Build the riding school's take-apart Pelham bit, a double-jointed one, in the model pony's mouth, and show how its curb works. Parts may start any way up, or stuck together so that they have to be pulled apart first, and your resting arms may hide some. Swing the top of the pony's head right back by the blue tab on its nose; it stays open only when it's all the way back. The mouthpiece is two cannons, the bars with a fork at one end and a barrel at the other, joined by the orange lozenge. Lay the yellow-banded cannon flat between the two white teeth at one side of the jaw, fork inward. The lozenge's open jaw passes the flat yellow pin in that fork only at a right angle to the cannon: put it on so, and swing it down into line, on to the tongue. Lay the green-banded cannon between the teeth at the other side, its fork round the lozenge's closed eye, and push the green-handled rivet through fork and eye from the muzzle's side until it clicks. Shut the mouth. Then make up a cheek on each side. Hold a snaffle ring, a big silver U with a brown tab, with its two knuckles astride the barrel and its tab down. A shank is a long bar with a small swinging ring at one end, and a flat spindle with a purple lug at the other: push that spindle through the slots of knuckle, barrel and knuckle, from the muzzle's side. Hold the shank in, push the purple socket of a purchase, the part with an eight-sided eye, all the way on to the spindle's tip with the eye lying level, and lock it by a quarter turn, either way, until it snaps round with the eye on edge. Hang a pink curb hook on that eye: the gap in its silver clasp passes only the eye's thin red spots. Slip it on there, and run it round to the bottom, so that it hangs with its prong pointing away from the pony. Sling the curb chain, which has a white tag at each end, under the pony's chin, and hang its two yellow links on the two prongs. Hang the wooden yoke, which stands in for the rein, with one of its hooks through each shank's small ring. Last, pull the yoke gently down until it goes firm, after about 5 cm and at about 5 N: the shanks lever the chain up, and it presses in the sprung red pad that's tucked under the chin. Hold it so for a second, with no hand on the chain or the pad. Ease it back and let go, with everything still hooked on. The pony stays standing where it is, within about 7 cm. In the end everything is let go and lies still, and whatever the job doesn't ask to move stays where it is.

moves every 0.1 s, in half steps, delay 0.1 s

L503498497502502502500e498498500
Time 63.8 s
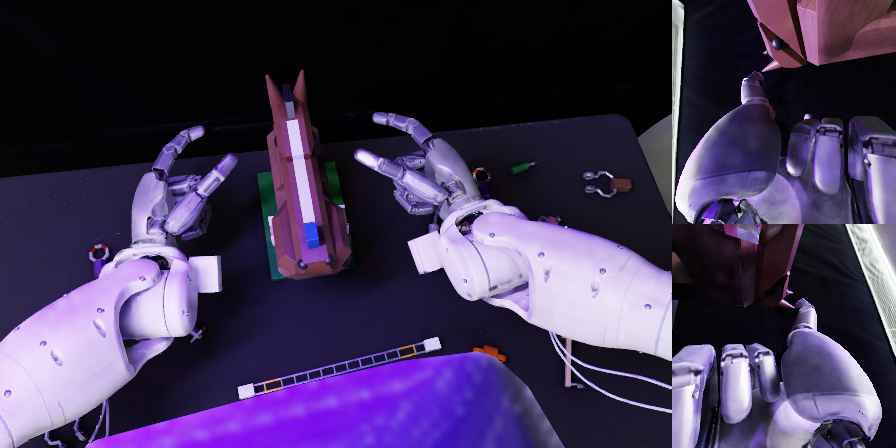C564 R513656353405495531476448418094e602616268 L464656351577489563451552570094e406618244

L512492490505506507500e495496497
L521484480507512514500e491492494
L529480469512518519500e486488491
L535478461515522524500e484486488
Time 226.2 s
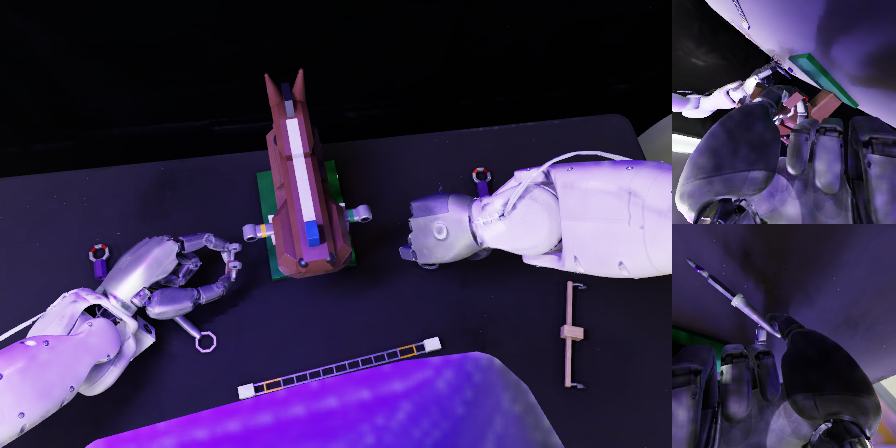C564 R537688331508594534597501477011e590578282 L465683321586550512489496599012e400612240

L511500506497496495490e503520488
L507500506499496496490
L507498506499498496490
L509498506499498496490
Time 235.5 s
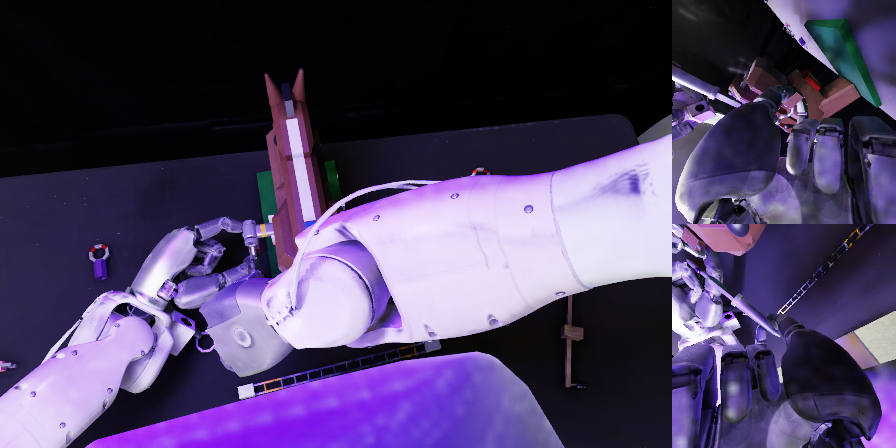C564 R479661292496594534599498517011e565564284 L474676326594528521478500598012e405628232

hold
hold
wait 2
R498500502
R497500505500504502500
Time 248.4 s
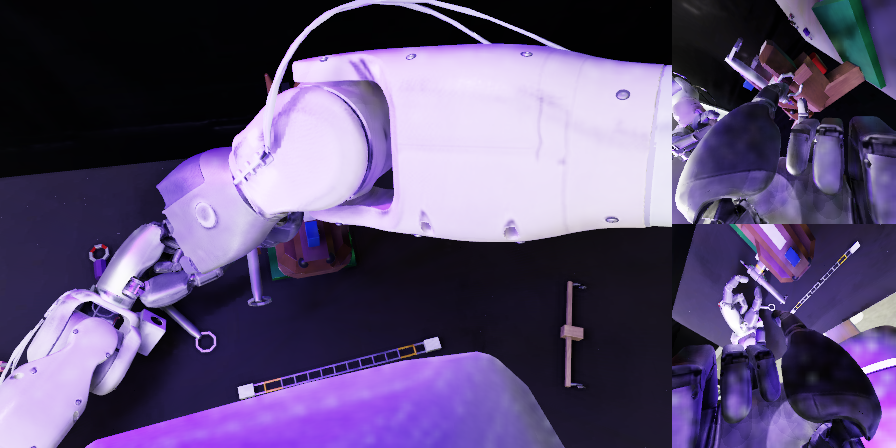C564 R476627307495594534599502512024e567548275 L466669324594526521478500598024e404632222

hold
hold
R502500509495506503500e503506505
R505502534483522513500e519526514
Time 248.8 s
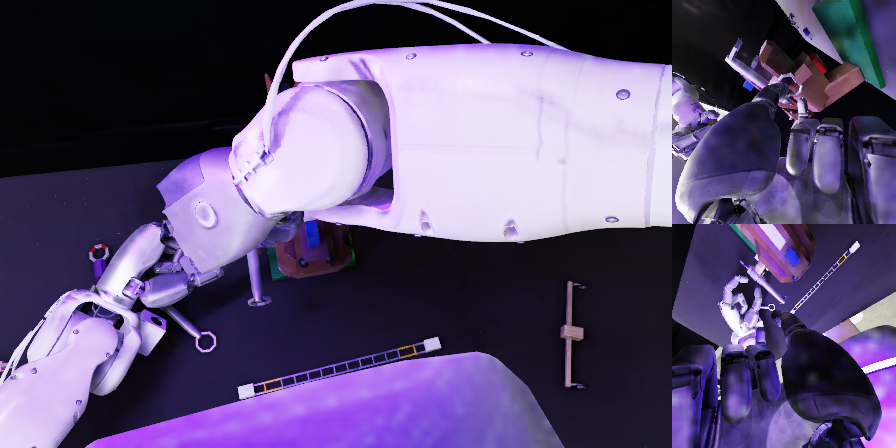C564 R476627307495594533599501512024e567547275 L466669324594526521478500598024e404632221

R517510571470544524500e537554527
R538524607458562534500e555576530
R574546633451578538500e568596527
R619576651446590540500e578608517
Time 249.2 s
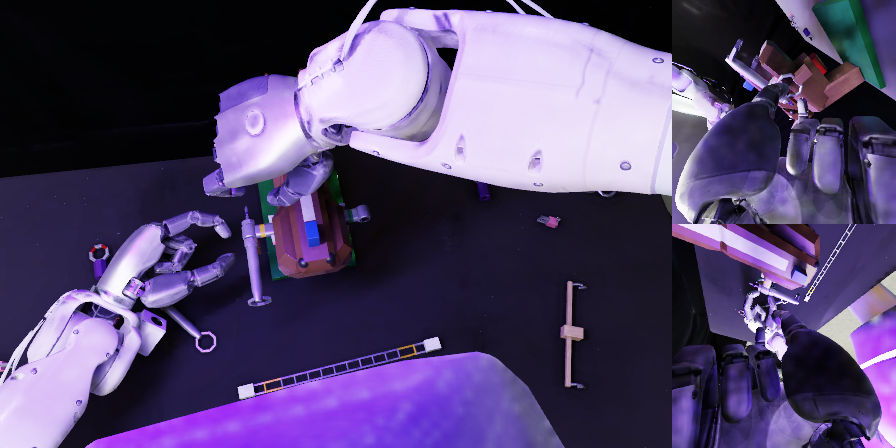C564 R482630327483598512593520470024e577561280 L466669324594526521478500598024e404632221

R668610651443598537500e582614501
R711638632447600529500e581612485
R741652597450598522500e578602472
R749650558457590517500e570586462
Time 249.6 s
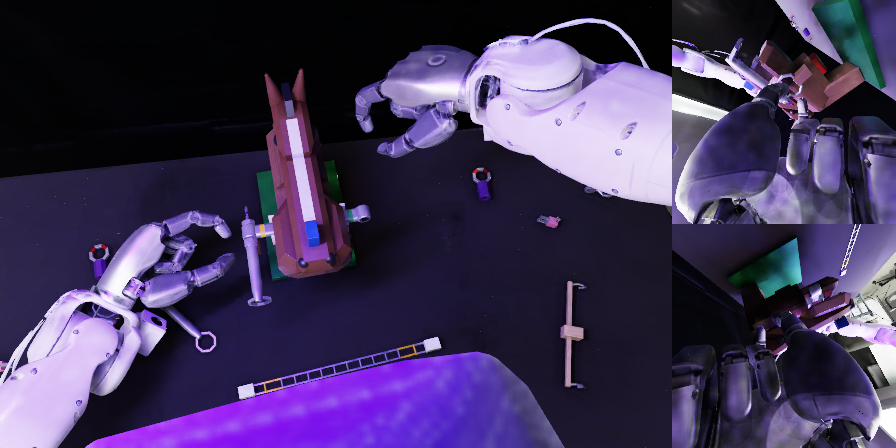C564 R515651355461592495548516414024e592582281 L466669324594526521478500598024e404632221

R732632524467576509500e558568459
R686600501477556503500e542548466
R610558493487532501500e523526478
R540520494496512501500e510508492
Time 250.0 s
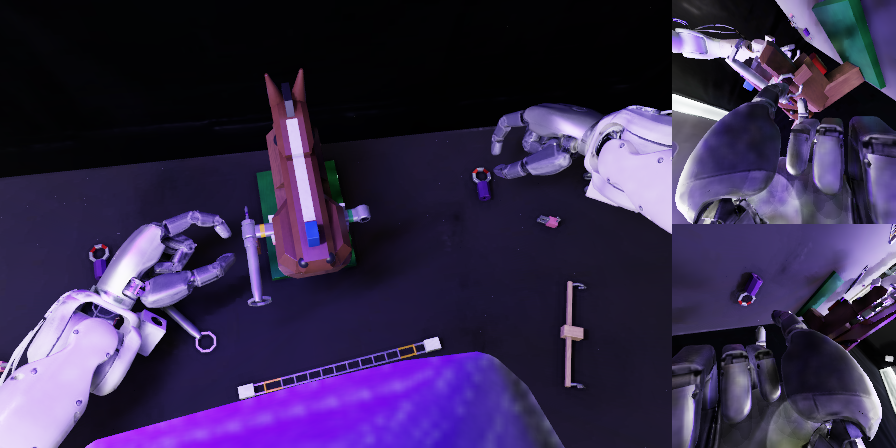C564 R566680362450587498490492401024e605598273 L466669324594526521478500598024e404632221

R506502499
hold
hold
hold
R498506502500500498515
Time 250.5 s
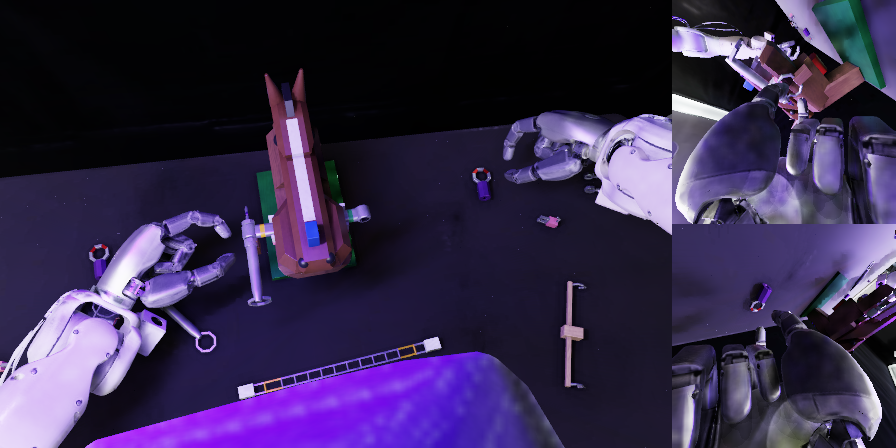C564 R569682362450586499486491401024e606599272 L466669324594526521478500598024e404632221

R494512501500500500515
R492514498500500500507
R492512498
R494510499500500500516
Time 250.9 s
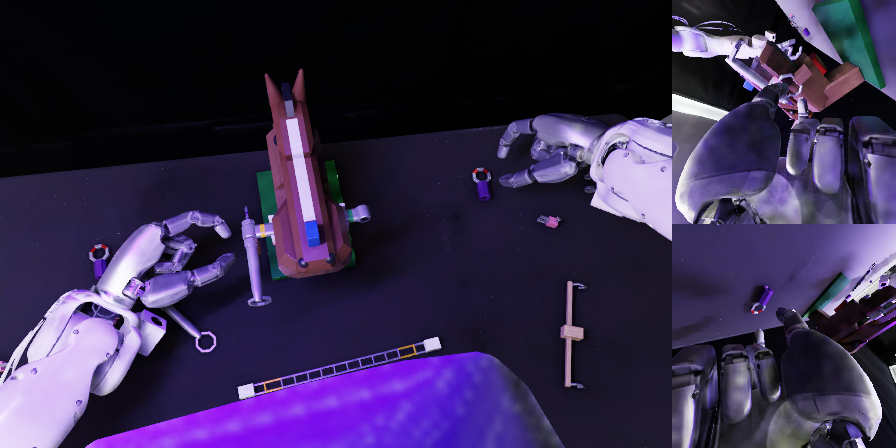C564 R568684362450587499486491401038e605600273 L466669324594526521478500598024e404632221

R494510501500500500516
R494508501500500500508
R494508499
R496506499
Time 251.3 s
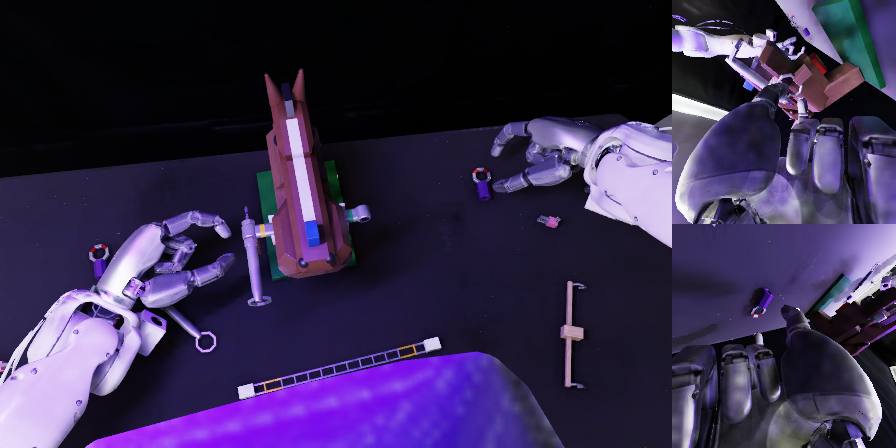C564 R567685362450587499486491401053e604601273 L466669324594526521478500598024e404632221

R496506499
R496506501
R496506501500498500515
R496506499500498500515
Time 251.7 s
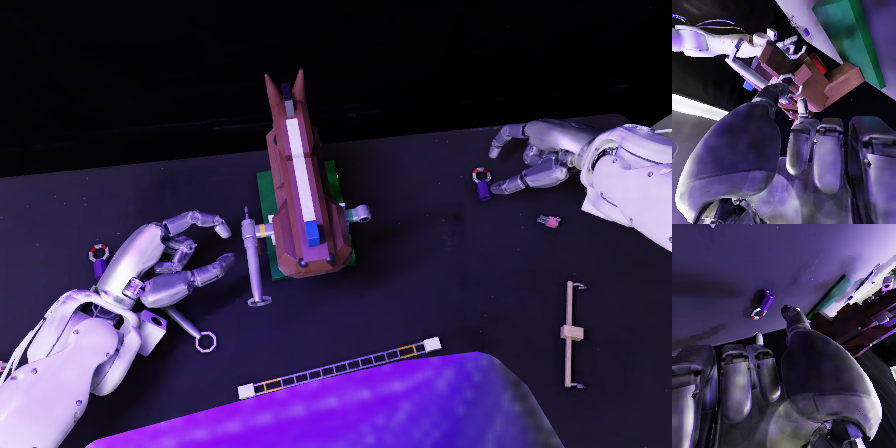C564 R566687362450587499486491401057e603602273 L466669324594526521478500598024e404632221

R494506499500500500508
R494506499
R496506499
R496506499
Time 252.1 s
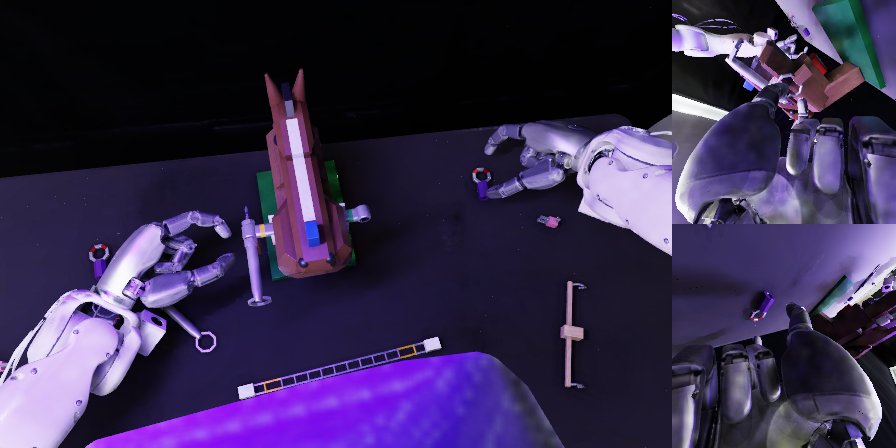C564 R566688362450587499486491401068e602602274 L466669324594526521478500598024e404632221

R496506499
R496506501
R496504501
hold
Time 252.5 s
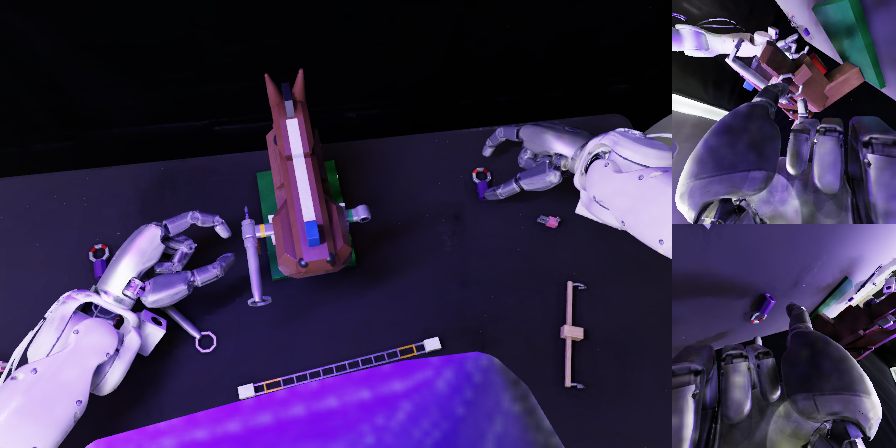C564 R565689362450587499486491401068e602603274 L466669324594526521478500598024e404632221

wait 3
R500504500
R500506500
R498506498
R498506498
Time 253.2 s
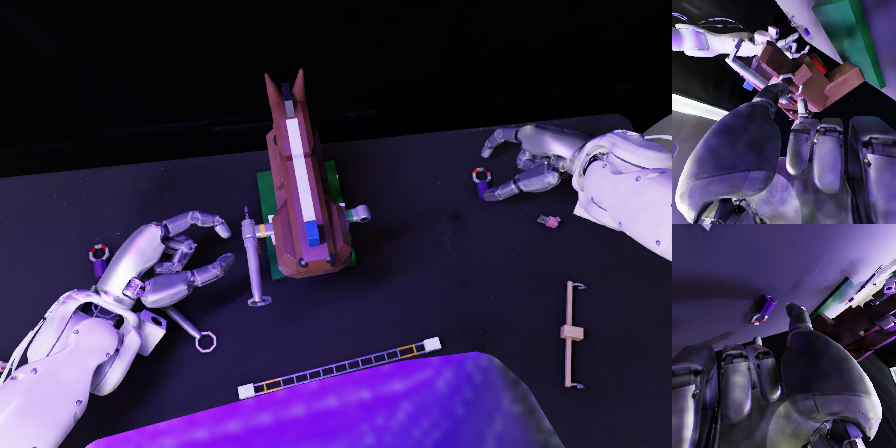C564 R565690362450587499486491401068e601604274 L466669324594526521478500598024e404632221

R500506500
R500506500
R500508500
R500506500
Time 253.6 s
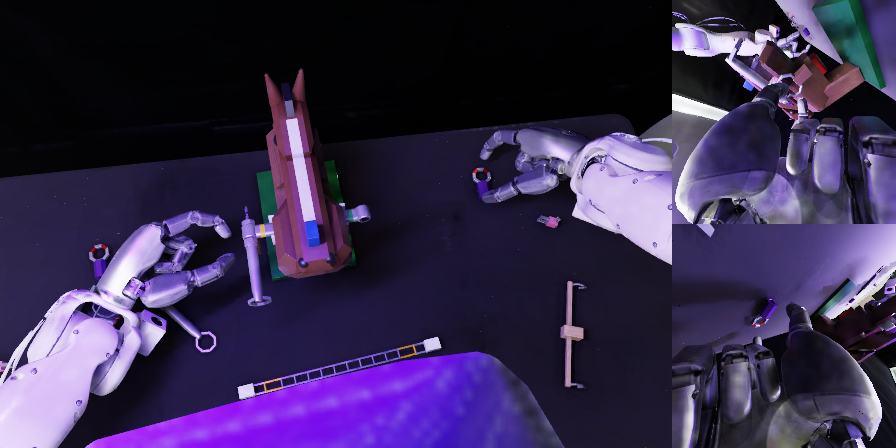C564 R565691362450587499486491401068e600605274 L466669324594526521478500598024e404632221

R498506500
R498506500
R500506500
R500506500
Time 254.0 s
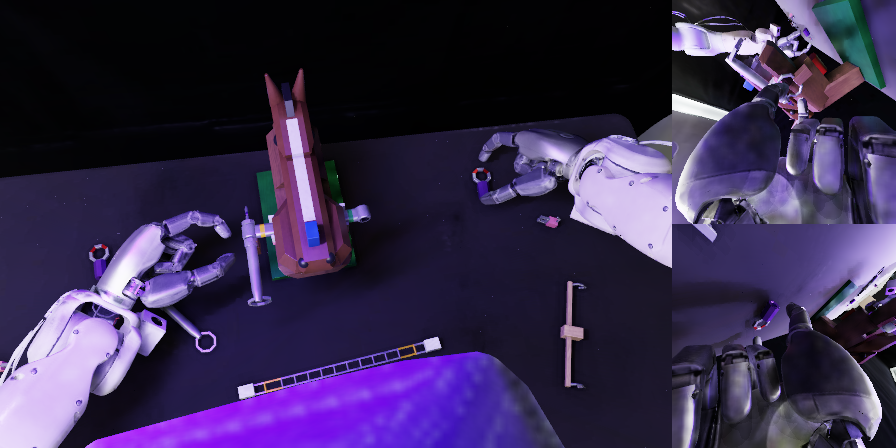C564 R565693362450587499486491401068e600606275 L466669324594526521478500598024e404632221

R498508500
R500508500
R500506500
R498506500
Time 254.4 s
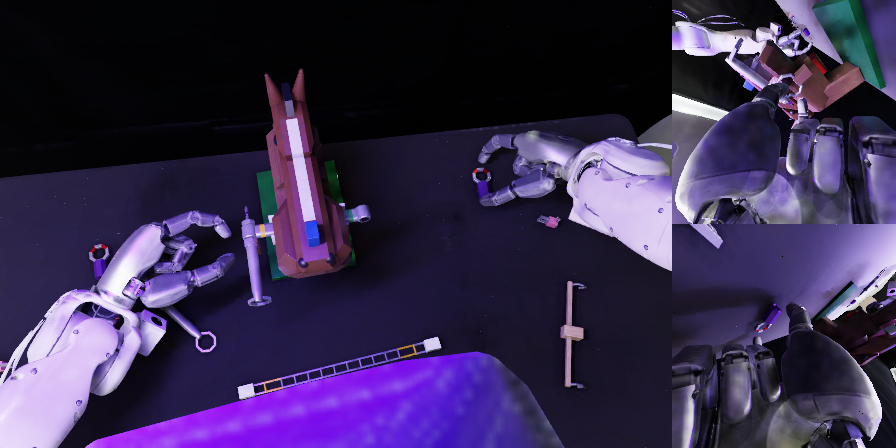C564 R565694362450587499486491401068e599607275 L466669324594526521478500598024e404632221

R498504500
R500506500500500500495
R500506500500500500495
R500506498
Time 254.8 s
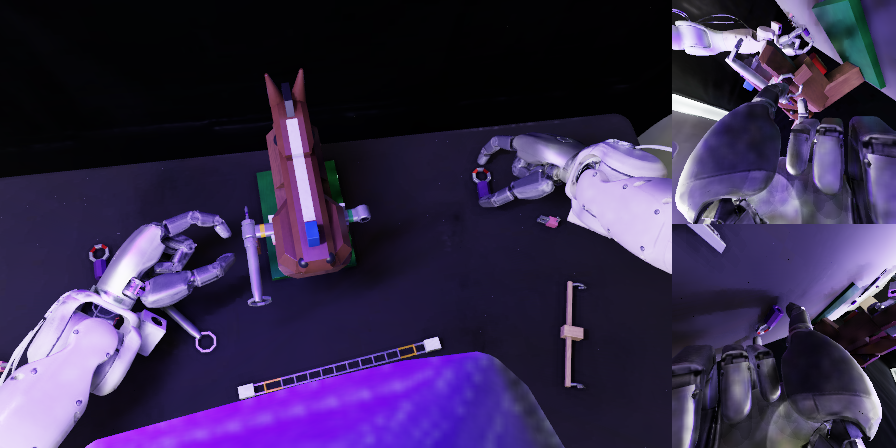C564 R565695362450587499486491401068e598608275 L466669324594526521478500598024e404632221

R500506500
R500508500
R498504500
R500502500500500500494
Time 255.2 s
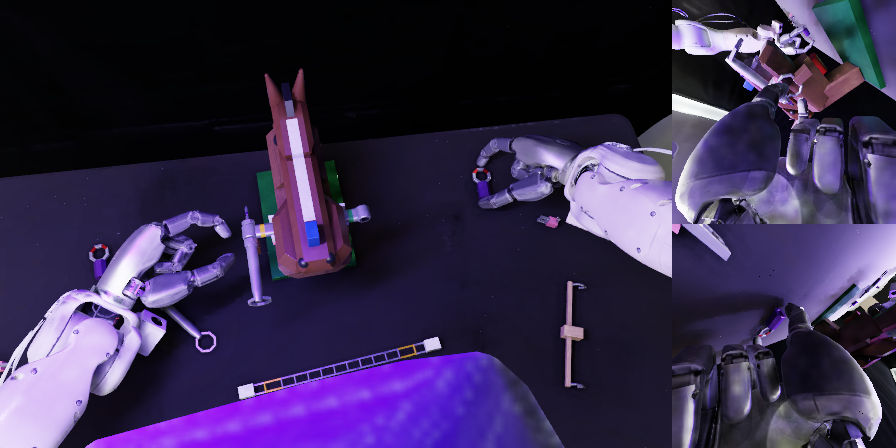C564 R565697362450587499486491401065e597609275 L466669324594526521478500598024e404632221

R500500500500500500494
hold
R502500500
hold
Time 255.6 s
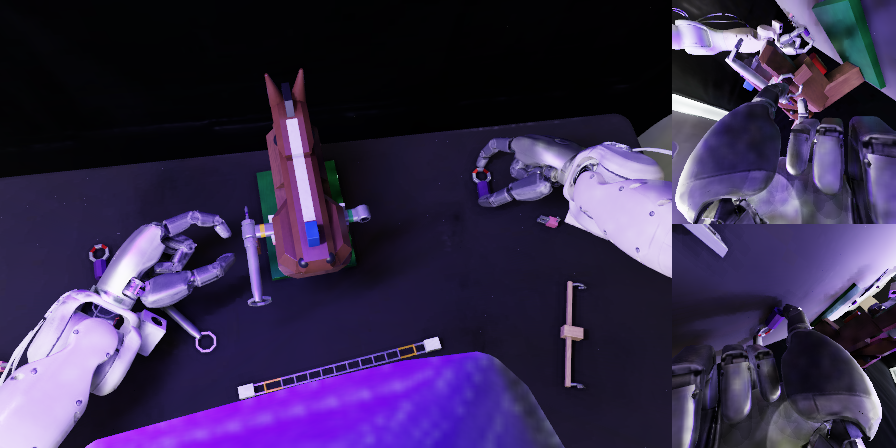C564 R565696362450586500486492401059e597609275 L466669324594526521478500598024e404632221

R500500500500500500485
R498500498500500500485
R500500498500500500491
R502500500500500500491
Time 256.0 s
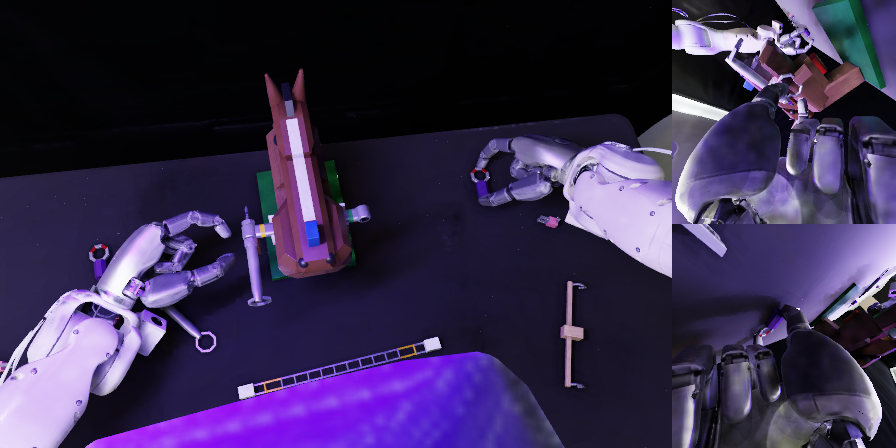C564 R564696362450586499486491401055e597609275 L466669324594526521478500598024e404632221

R500500500500500500491
hold
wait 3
R500482500
R500464500
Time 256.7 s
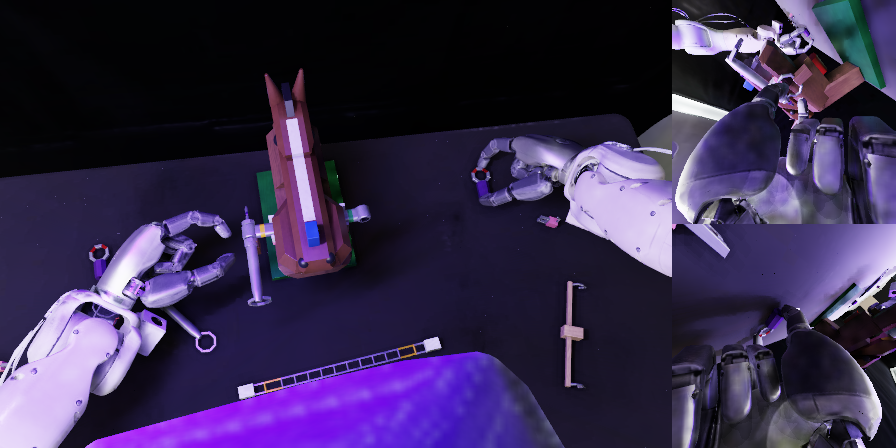C564 R564696362450586499486491401055e598608275 L466669324594526521478500598024e404632221

R503458503
R504460501
R502476500
R502494502
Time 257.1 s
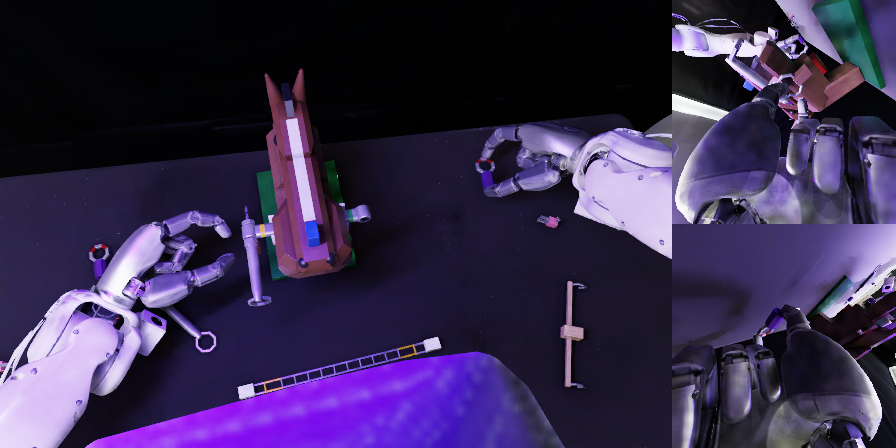C564 R564688362450586499486492401055e602603274 L466669324594526521478500598024e404632221

hold
hold
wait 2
L496498491487498495500
L490494479473494492500
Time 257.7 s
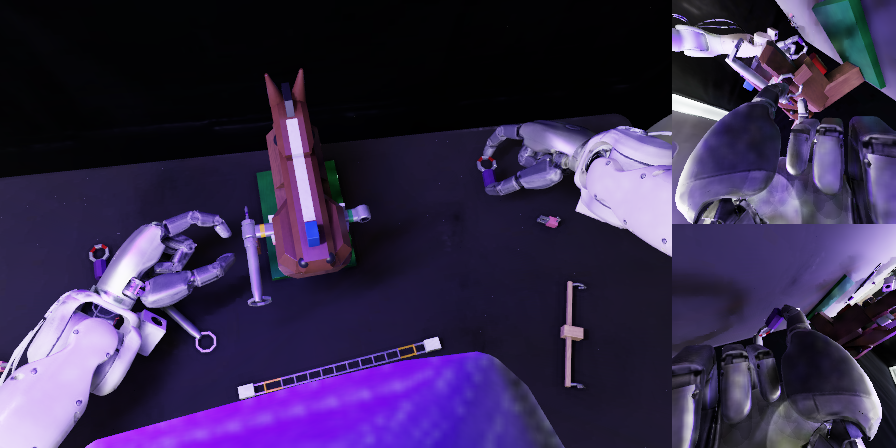C564 R565688362450587500486492401055e602602274 L466669324594526521478503598024e403632221

L491496484479496495500
L492498482479496493500
L491494477473494490500
L491496484480496496500
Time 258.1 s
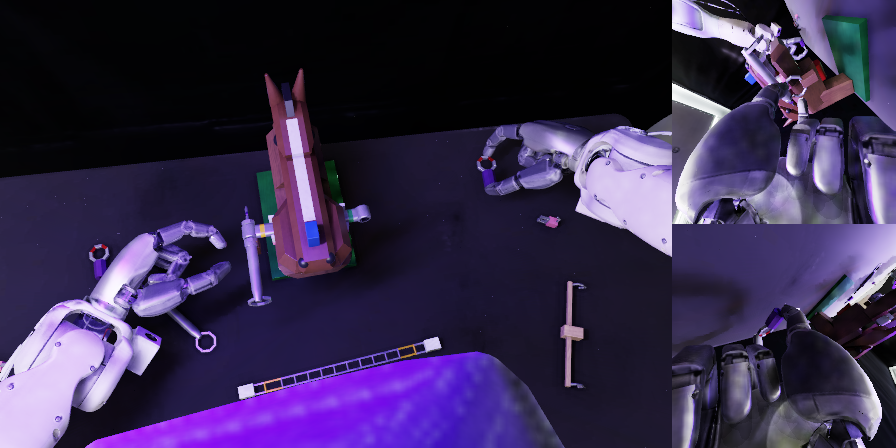C564 R565688362450587500486492401055e602602274 L465668320595524520476519595024e400629217

L491496484479496495500
L489496477472494490500
L491498484481496494500
L493496484480496496500
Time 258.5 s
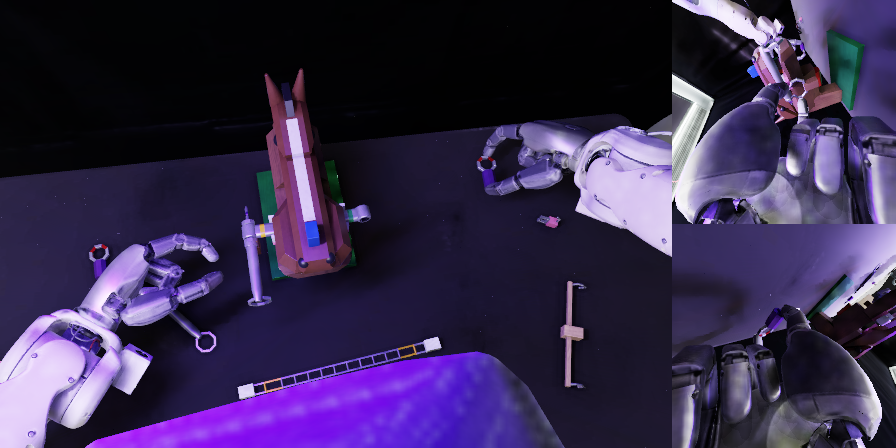C564 R565688362450586500486492401055e602602274 L463667315596522519474539588024e395624212

L491494477471494492500
L492496482479496493500
L491496484481496494500
L491494477473496492500
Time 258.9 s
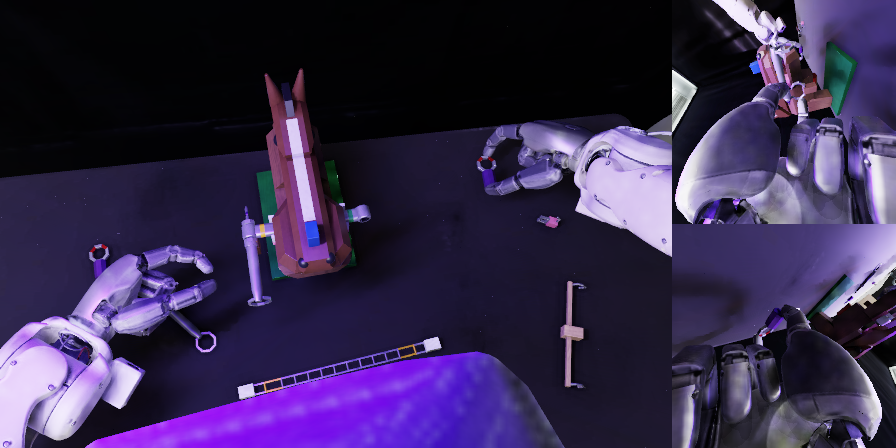C564 R565688362450586500486492401055e602602274 L461666311596520518473555579024e393620210

L491496484481496494500
L491496484479496493500
L491494477471494492500
L491496484481496494500
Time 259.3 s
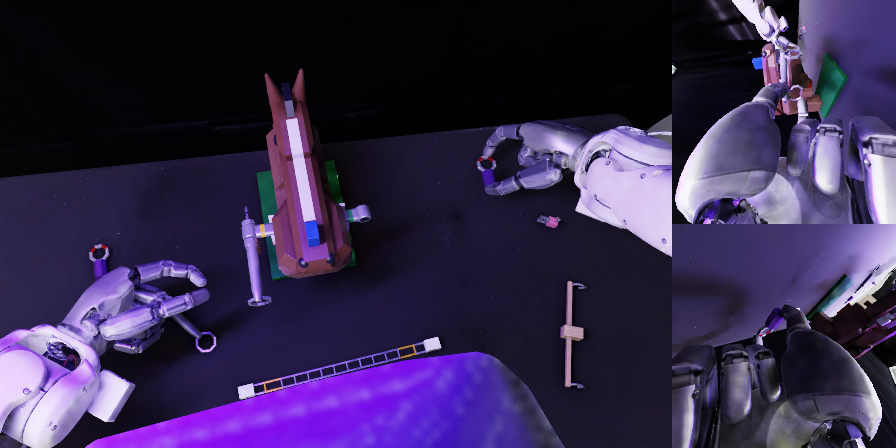C564 R565688362450586500486492401055e602602274 L460665307597518518475571566024e390616207

L491498484481496494500
L491494477471494492500
L493496484479496493500e490472498
L491496484481496494500e490472500
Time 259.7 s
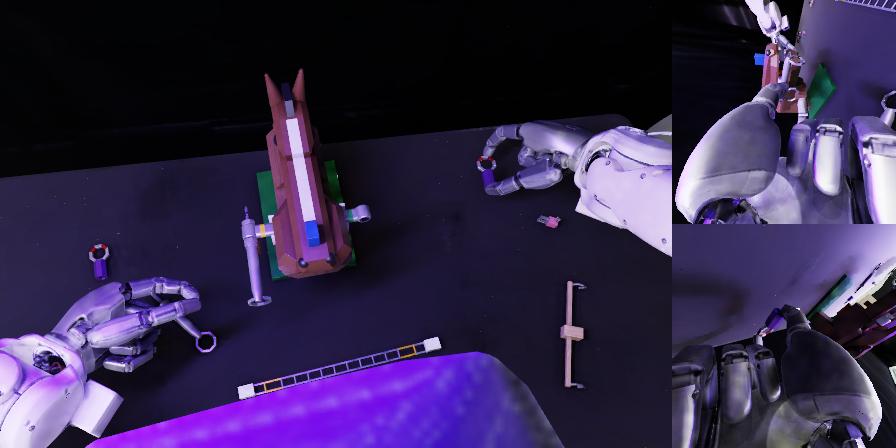C564 R565688362450586500486492401055e602602274 L458664303597516518477582552024e388611205

L488492479473494492500
L491496484480496496500
L493496484481496494500
L491494477471494492500
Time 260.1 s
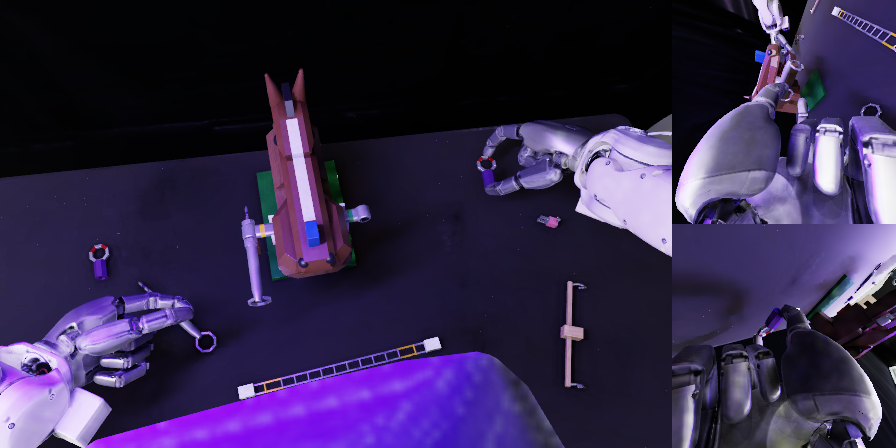C564 R565688362450586500486492401055e602602274 L457663300597514519479590539024e387606205

L493496484479496495500
L491496486481496494500
L490494479473494490500
L493496484481496494500
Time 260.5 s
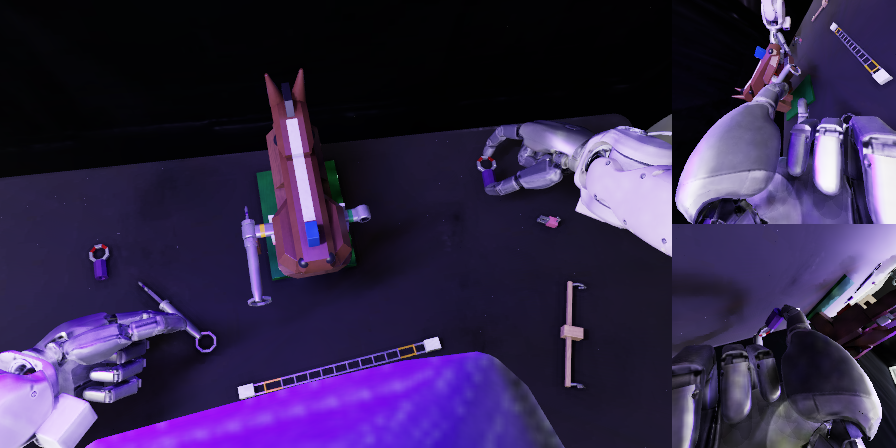C564 R565688362450586500486492401055e602602274 L455662295597512520485597518024e385602203

L493496484480496496500
L492494482475496493500
L491494484479496493500
L491496486483496494500e496476501
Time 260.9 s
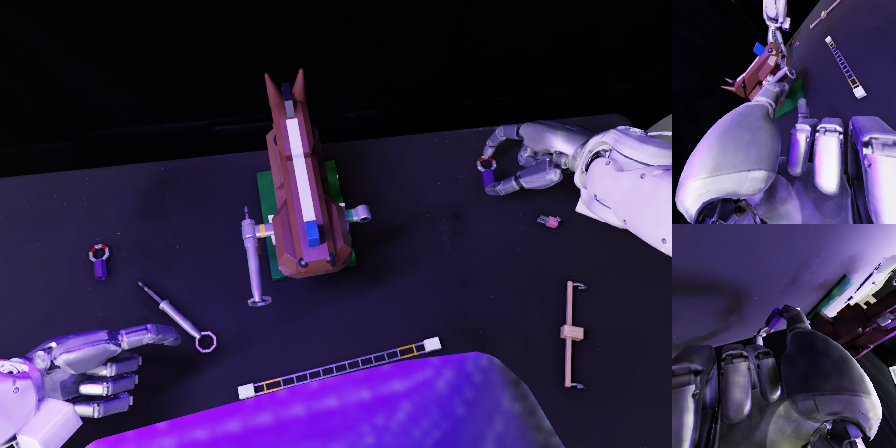C564 R565688362450586500486492401055e602602274 L454661291597510521489599503024e385599202

L493496486483496494500e498478502
L492494488482496496500
L494496489484496497500
L494496490487498495500
